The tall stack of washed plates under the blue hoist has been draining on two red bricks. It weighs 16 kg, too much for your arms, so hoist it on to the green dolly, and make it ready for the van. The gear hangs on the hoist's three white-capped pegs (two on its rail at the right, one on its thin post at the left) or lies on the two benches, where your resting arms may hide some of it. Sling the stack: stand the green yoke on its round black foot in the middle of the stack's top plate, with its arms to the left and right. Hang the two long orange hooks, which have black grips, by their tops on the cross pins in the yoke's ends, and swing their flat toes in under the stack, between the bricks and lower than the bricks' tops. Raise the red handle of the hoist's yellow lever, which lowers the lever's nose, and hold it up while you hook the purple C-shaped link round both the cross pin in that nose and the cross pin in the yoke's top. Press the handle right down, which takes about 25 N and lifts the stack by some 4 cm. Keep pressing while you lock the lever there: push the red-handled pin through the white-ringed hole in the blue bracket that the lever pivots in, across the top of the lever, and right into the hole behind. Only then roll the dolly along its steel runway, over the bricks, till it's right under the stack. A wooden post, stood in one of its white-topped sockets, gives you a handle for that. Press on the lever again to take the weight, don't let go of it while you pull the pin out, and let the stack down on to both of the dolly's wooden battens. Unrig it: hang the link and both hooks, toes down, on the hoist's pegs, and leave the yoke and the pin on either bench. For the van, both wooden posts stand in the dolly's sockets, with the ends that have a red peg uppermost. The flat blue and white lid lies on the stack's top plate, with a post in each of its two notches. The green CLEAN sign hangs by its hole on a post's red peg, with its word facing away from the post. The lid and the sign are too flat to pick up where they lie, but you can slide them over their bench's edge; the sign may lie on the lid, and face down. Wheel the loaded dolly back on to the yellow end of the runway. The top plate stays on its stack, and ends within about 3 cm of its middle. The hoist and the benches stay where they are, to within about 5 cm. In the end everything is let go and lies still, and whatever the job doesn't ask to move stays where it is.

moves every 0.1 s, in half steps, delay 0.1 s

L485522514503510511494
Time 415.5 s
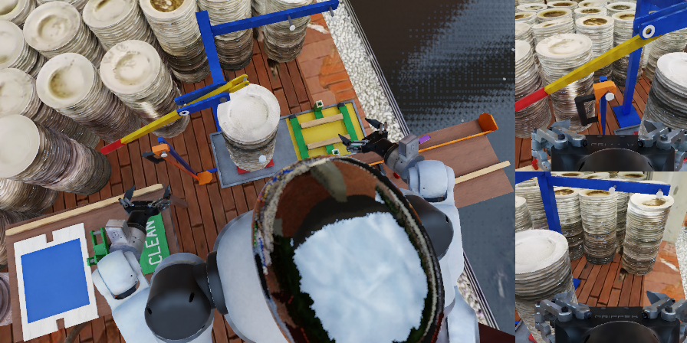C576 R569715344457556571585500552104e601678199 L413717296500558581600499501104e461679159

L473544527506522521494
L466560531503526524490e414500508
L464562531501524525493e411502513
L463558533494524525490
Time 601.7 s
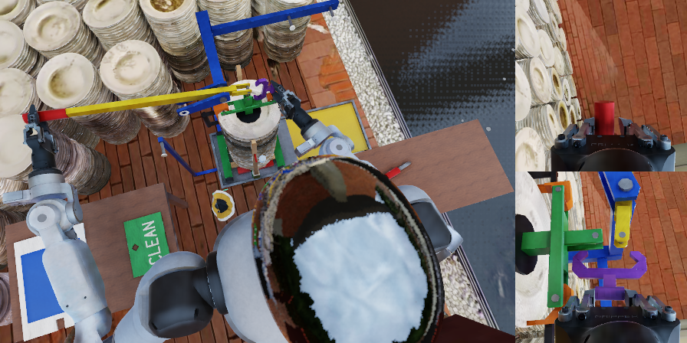C576 R505706375436499577508400505040e613698249 L347672338470500596517402505035e410682185

hold
hold
hold
R521488519499500498490 L494524498499494496500
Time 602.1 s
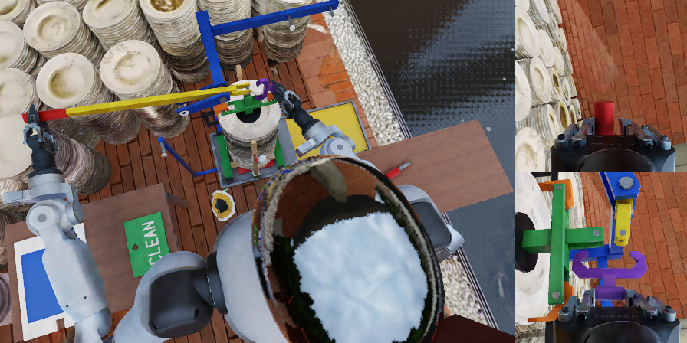C576 R505706375436499577508400505040e615697250 L347672338470500596517402505035e411683185

R541476537 L490550497499490489500
R552462549 L490568497498488485500
R532474533 L494550500499492489500
R533490537503500497490 L496550501498492491500
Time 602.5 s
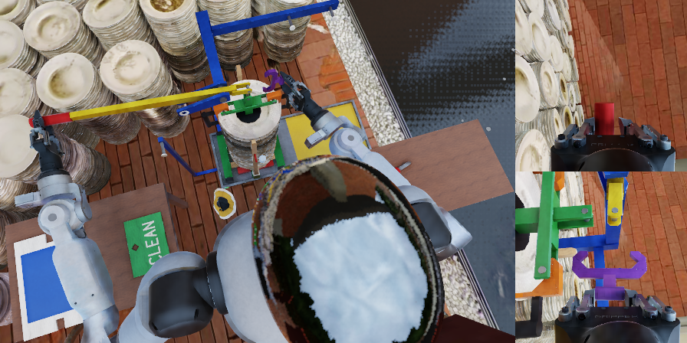C576 R513701382436500577507400505040e618695253 L345681337463502593509401506035e414686186

R540500547 L496556501497488489500
R554498562504502495490 L494568498498486485500
R535500542 L498548499498492491500
R533504543 L499550502497492491500
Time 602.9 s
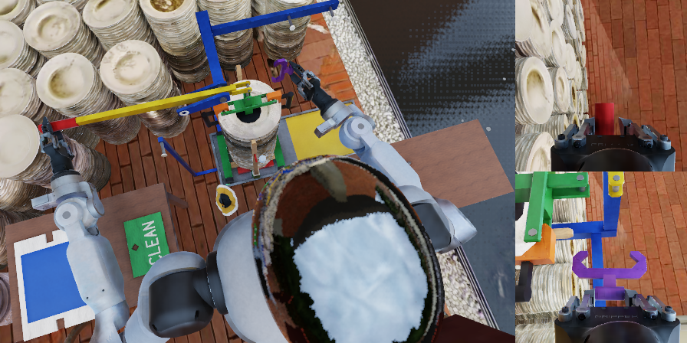C576 R521701391436500577504400504040e620693258 L344691336456506590501400507035e417690187

R537510551502500499490 L499556502497490489500
R551510565 L499568502496488486500
R534510546 L501550502497492491500e525526516
R534508546501502498490 L503550503497492491500e526526518
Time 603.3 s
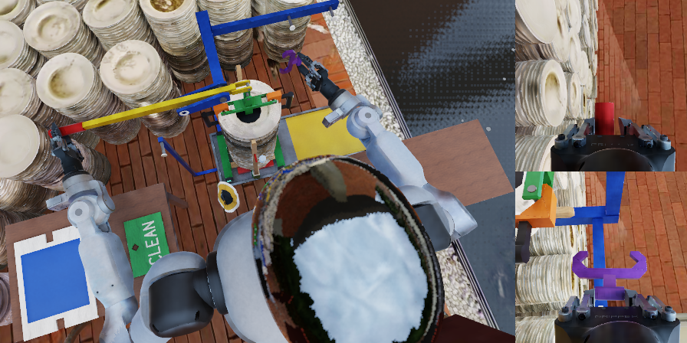C576 R528703400436500577503400503040e620693264 L343701336450511586493401508035e421694190

R535510552501500496490 L503558503498490487500
R545512566 L506568502496490486500
R532508547 L506550502497494491500
R527512548501502498490 L507550504497492491500
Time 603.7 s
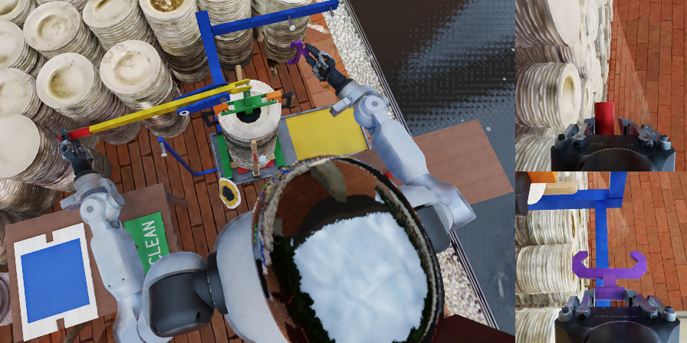C576 R534705410436501577501400502040e620693270 L344711336446516583485402509035e426698193

R527514556 L507558504495490488500
R535512571503502497490 L511568505494490486500
R525510549 L509546505497494491500
R510510551 L511550503495492490500
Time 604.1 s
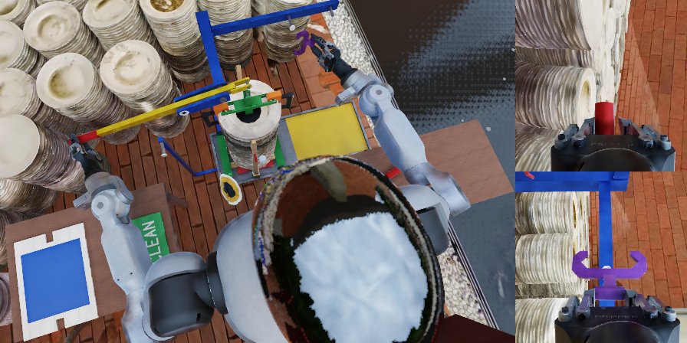C576 R540707421436501577500400501040e617693278 L345721336442522578476403509035e429701196

R498510562 L515562505493490488500
R500504571 L517570505494490486500e533526531
R492504562499500502490 L521574506492490485500e534526533
R480508554498500506490 L523576507492488485500
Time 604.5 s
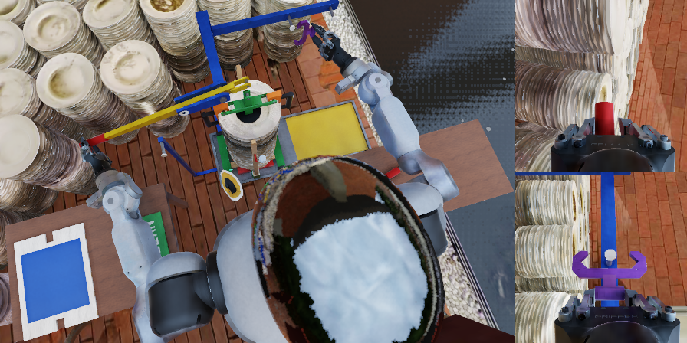C576 R539708433436501577500400501040e611694287 L348732336438530572467406511035e434705200

R476506545498500506490 L521566508493490488500
R474514530496500513490 L522560509493494488500
R472520517493500523490 L521554508493494489500
R479522506495500517490 L515534506495496494500
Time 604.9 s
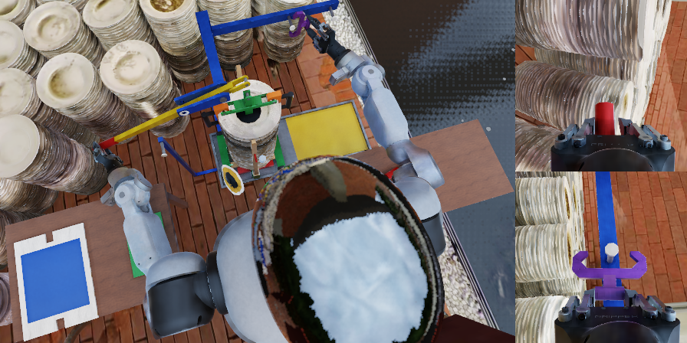C576 R534710439436496577511401504040e604696294 L351744336436538567458410512035e438708204

R485520502495502515490 L515530506497498495500
R485516502496502522490 L515530506498498493500
R480518498494500519490 L513530506498498493500
R487518500495500517490e486504506 L508516507
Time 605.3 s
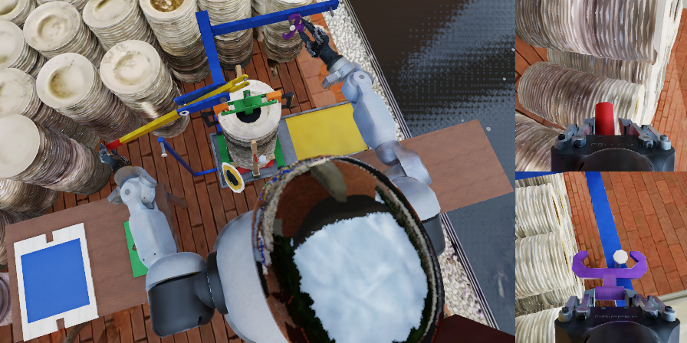C576 R530714439437491577523403507040e598699294 L353749337436542565454412512035e440709206

R490510499494500519490e489502509 L505506506e485496500
R484518497495500517490 L503504505e482494497
R490510499497500510490 L503502505
R492510500498500508490 L503502503
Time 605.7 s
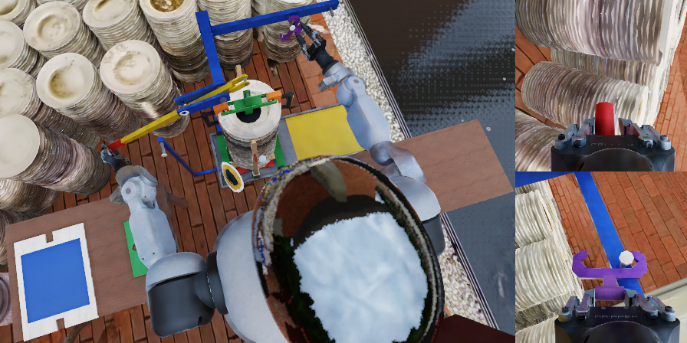C576 R529716438439486578533406510040e596700295 L353750337436542564453412511034e439709206

R494504500497500510490 L503502503
R492510500497500511490e495498509 L503502503
R494508500497500511490e497496510 L503502503
R492512498497498510490
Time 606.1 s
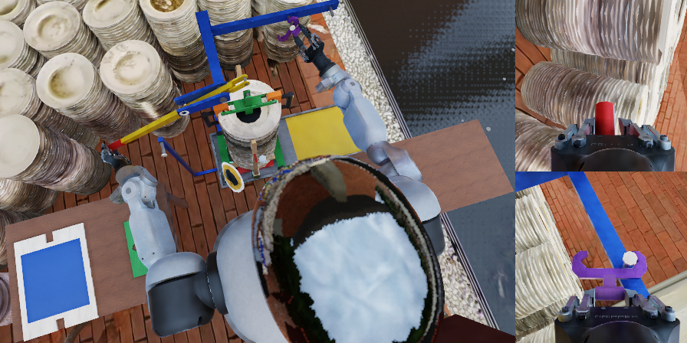C576 R528718438440483578540409512040e594700296 L354750337436542565454412512034e439709206

R494506498498500506490
R496502501
hold
hold
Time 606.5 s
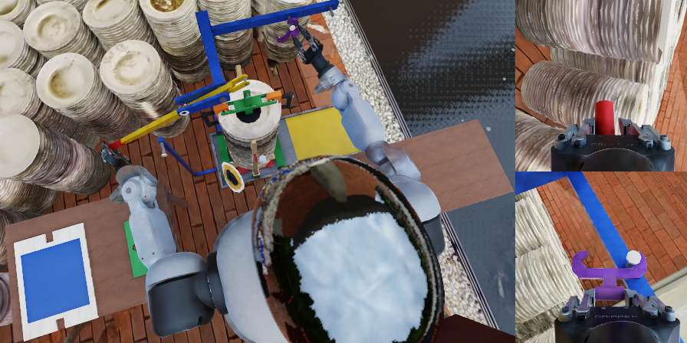C576 R527718438440482578542410512040e593700296 L354750337437542565454412512034e439709206

hold
R498498501502500501527 L518492480498500499514
R498500501502500501527 L537480461498502499505
R496502499500500500524 L549476454499504502506
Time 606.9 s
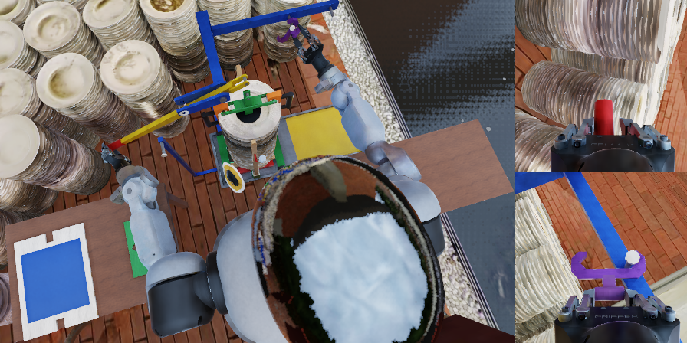C576 R527718438441482578543410511058e594700296 L357747335437542565454412513043e440708203

R498502499498498499508 L549476454499504504500
R518506476e530494484 L547474470495508509500
R537510453 L543474483491514516500
R536518450 L535482494492514514500
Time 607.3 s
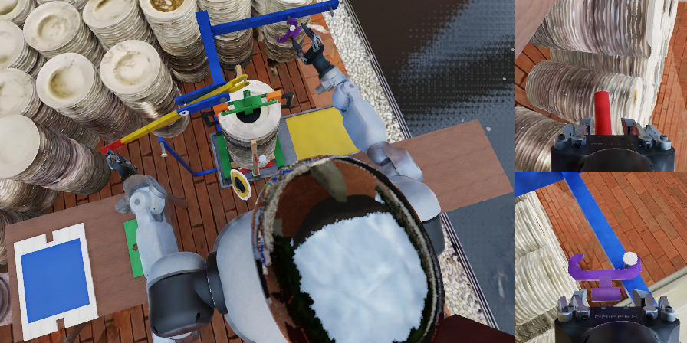C576 R531719434440482578543410512065e597700293 L365741329438539568462409518043e442704193

R522514446492502506500 L537482496493516517500e500486473
R522504440483506514500 L542476500492518521500e497482470
R514506448486502511500e543494448 L534484498492514514500
R506502443484502512496e543490448 L534482498491514516500
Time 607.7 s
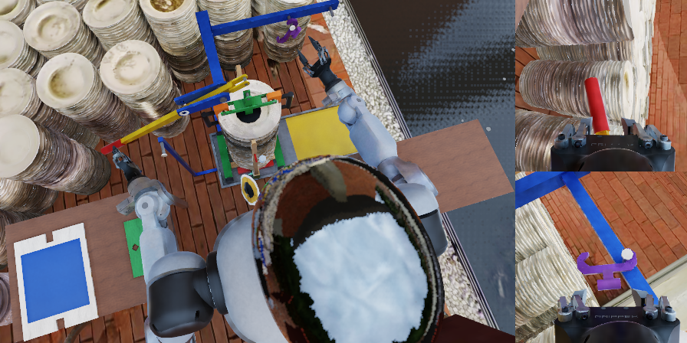C576 R535722423443485581549415519065e605700282 L372736330441535573476407526043e439701188

R511502436477504514500 L540476499489518522500
R500506444482502511500 L534486498494514515500
R503500447484504512495 L536484498494516515500e496484480
R512500439476506516500 L542478500489520522500e490480476
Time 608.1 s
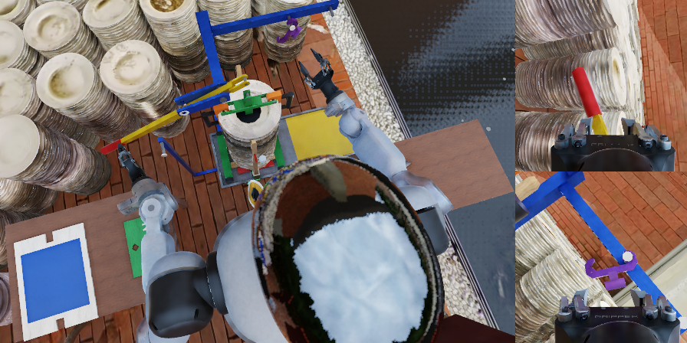C576 R537722414447492585557423528061e612698271 L378731330445531577492406533043e435697184

R505504447482502511500 L532484499492514514500
R503498449482502511500 L534484500492514514500
R510502440475504515500 L544478501489518522500
R504502451483502509500 L535486500491514516500
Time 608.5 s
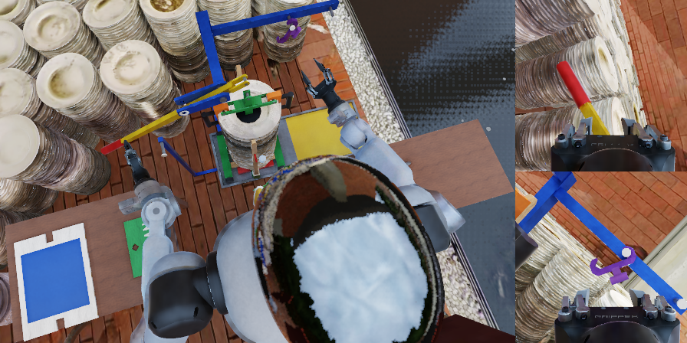C576 R539725402450501587566435538058e617696261 L385726331450529582510408538043e432693181

R502498451482504511494e510490451 L535488500491514516500
R508500440475506515494e514484438 L541480502489518522500
R502502452484502512500 L533486501492514514500
R501498454484502512500 L533488501492514514500
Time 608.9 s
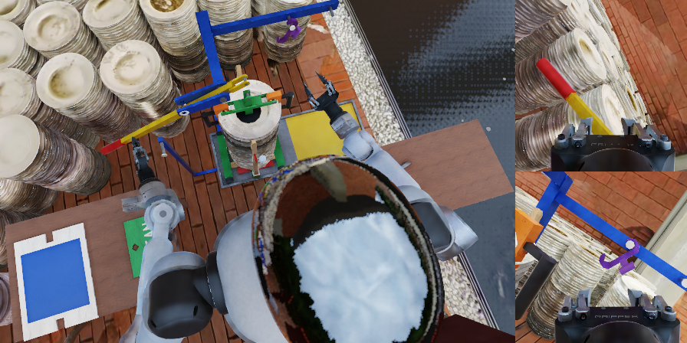C576 R540725392452509587571446545053e620692250 L392722332455527585525413542043e426689179

R505502443475506515500 L543482502489518522500
R496504428468506517494 L555480504488522528500
R493498433470506518494 L555482506488524528500
R486496442471506519493 L555488506488524526500e476480497
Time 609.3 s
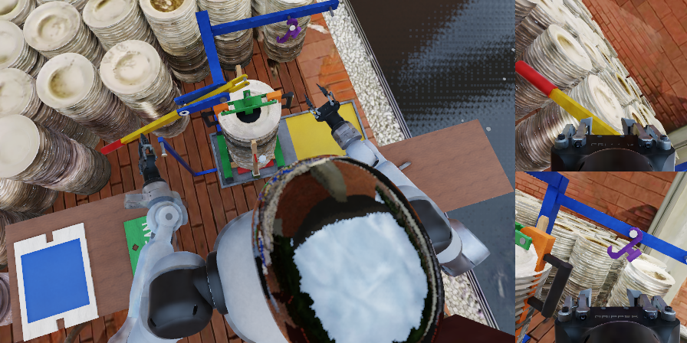C576 R541727381455522587579465550048e622689241 L401718334462526589547423543043e420684178

R478496448471508519500 L554490508490522526500e481484501
R467496457470508518500 L556496508490522526500
R461494463471506519500 L557496511490524526500
R455490470471508519500e462526480 L557500513490524526500
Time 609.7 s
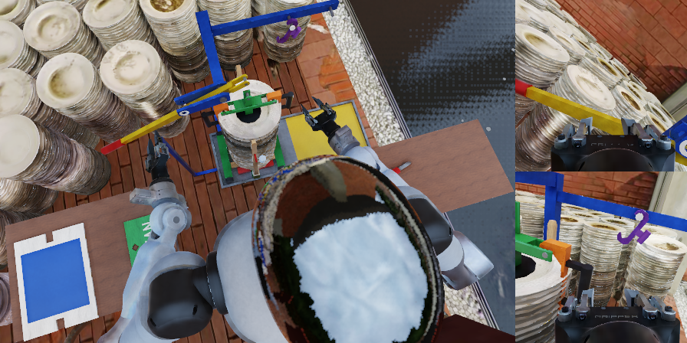C576 R535728371456535583585487551045e620689235 L412716336472526593568438538043e414681180

R451494475470508518500e452536486 L555504512492522527500
R466486490486504512500 L557508513492522527500
R487488500 L557514513492522527500
L556518515491522529500e490508520
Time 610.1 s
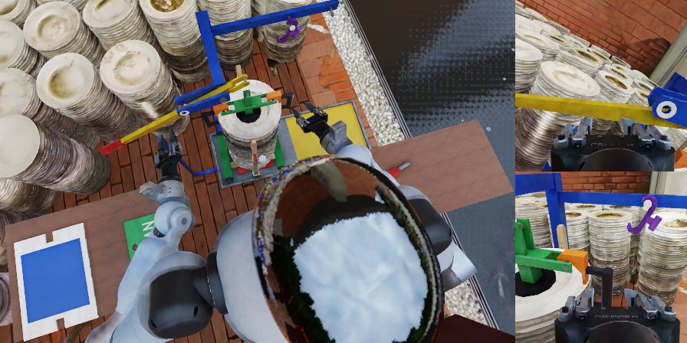C576 R529727368455541579587500549045e615693233 L424716339483526595585455528043e409679183

L554524514489522528500
L554526514492522527500
Re512494508 L554528516492522527500
Re514492508 L552532515492520527500
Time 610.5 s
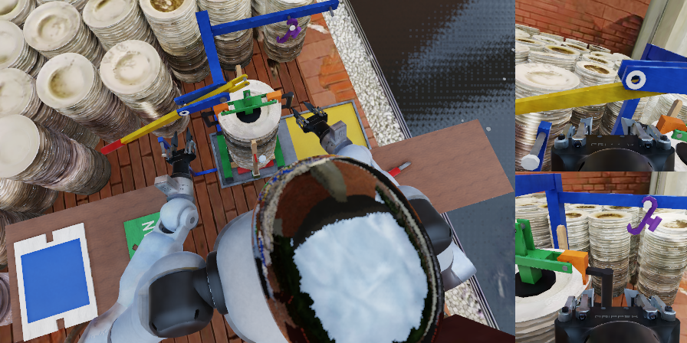C576 R529727368456541580587500549045e615692233 L435721342493530595596476515043e407681188

L544526515493516523500
L534524510495514517500
L519512506498508508500
L514512502496506507500e510512503
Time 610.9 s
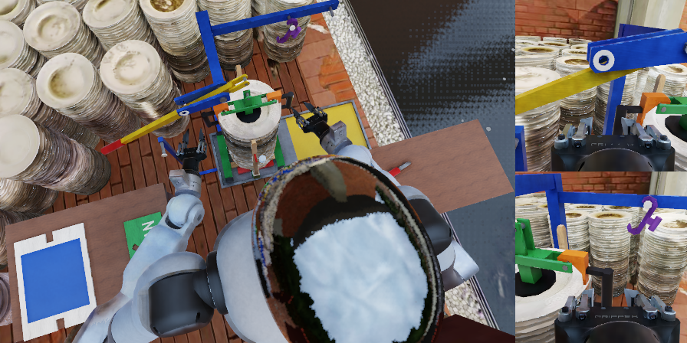C576 R529727368455541579587500549045e616692234 L442724345498532595599489506043e406683193

L515514505497506510500e509512505
L515510506498504508500
Re512494508 L513512504498504506500
Re514492510 L511508503499504504500
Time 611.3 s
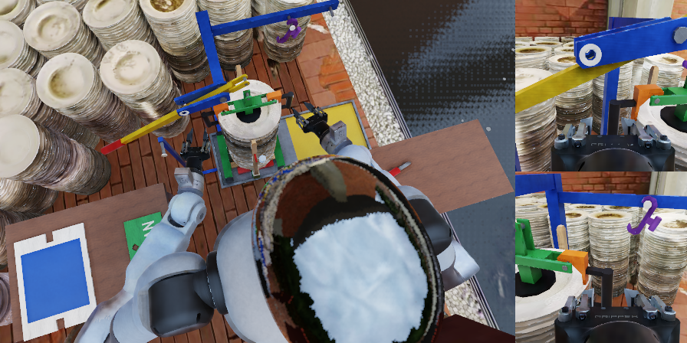C576 R529727368455541580587500549045e616692234 L446726346500533594600495502043e406685194

L512510502497504503500
L511510503498504506500
L511508503498504506500
L510510501
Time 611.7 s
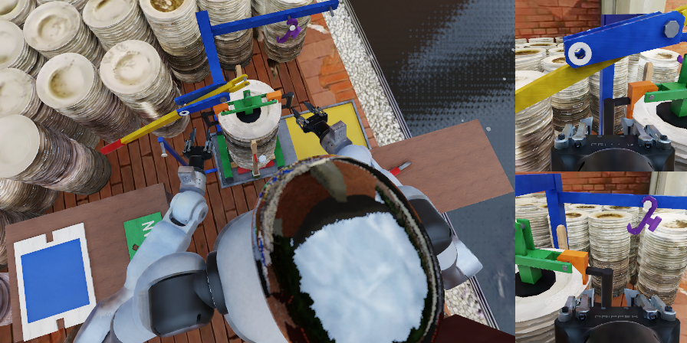C576 R529727368455541579587500549045e618691235 L448728346502535594600499499043e406686196

L506504502
L502504499
L498504499
L499504498
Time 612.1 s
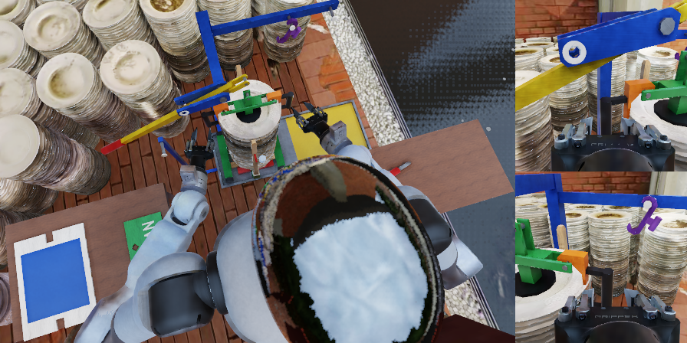C576 R529727368455541579587500549045e618691235 L448728347502535594600499498043e406686196

L499504498
L499504498
L499504498
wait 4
R491510516 L500508521
R482520532498500501500 L500514542
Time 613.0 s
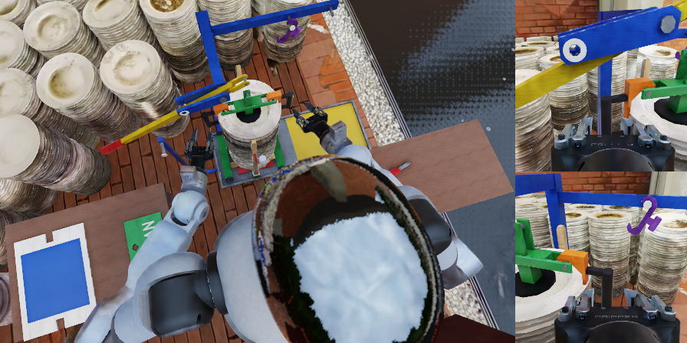C576 R528728369455541579587500549045e617692236 L448729347502535594600499499043e407687197

R488516526 L502508534
R487514521 L502508530502498499500
R485516523 L503512530
R484516525 L503512532
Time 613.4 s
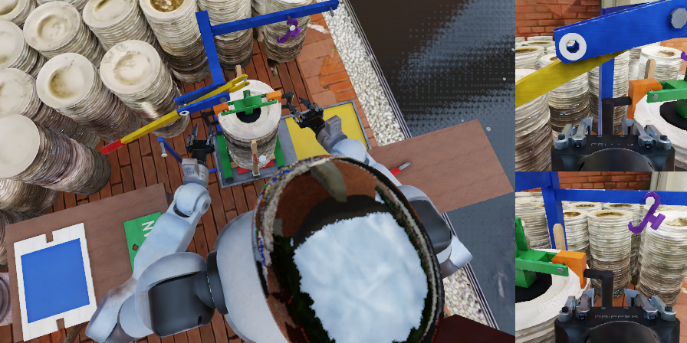C576 R525731374455542579587501549045e615695241 L448731354501534594600498500043e409692201

R492510514 L503504520
R493510510e501502519 L504504516
R493510510e502502521 L504504516
R494508513 L503504518500500500500e516516511
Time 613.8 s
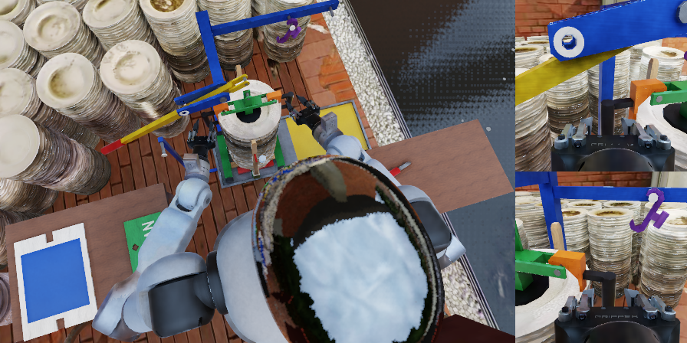C576 R524732377455542579587501549045e613697245 L448732358501534594600498500043e411694204

R493508510 L502504515e514514508
R493506510 L500502515
R493506508 L498502514
R495506509498500501500 L500500515500498500500
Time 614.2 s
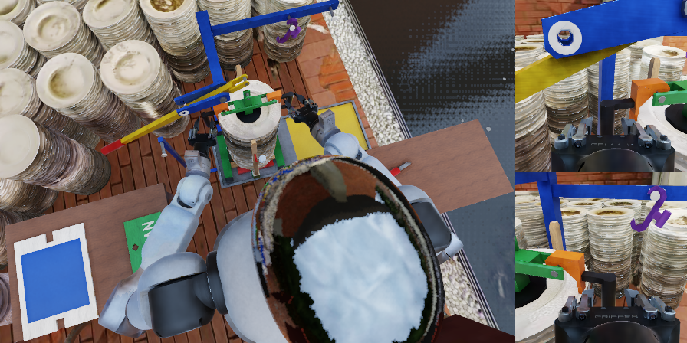C576 R523734380455542579587501549045e613698248 L449733360500534594600498500043e413696206

R496506507 L501502511
R497504503500500500460e505498512 L504500507500500500460
R498502499500500500460e508496509 L501500502500502500460
R498502499500500500467 L502498501500502500468
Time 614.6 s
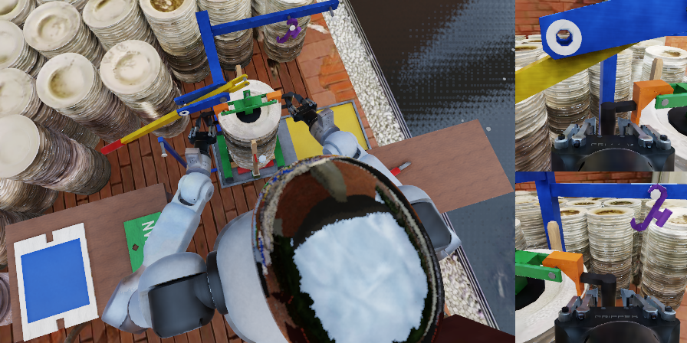C576 R522734380455542579587502549021e612698249 L449734362500535594600497501021e414697207

R502500501500500500479 L500500500500500500480
R502500501500500500479 L500500500500500500480
R502500501500500500479 L499498502500500500480
L499498502
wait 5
R502496501501500496490 L498496499499500504490
R504492501501500490490 L498492499498500508490
R504490501504500487490 L496490499498500512490
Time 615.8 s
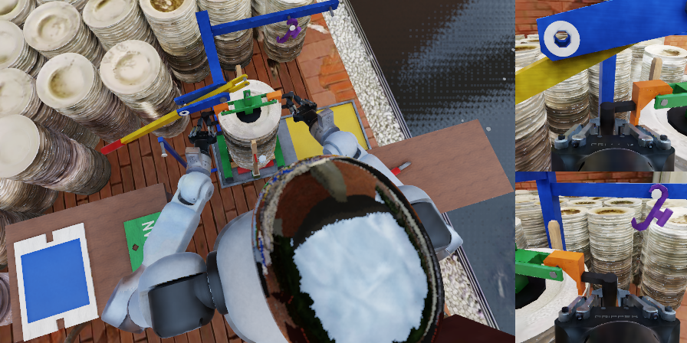C576 R523734380456543579587500549021e613698250 L449733362499536593600500501021e414697208

R503488503503500489490 L496488499498500512490
R501490502503500489490 L496488499497500511490
R501488502503500489490e517490522 L498488499497500510490
R501488502503500489490e518488524 L498488499499502510490
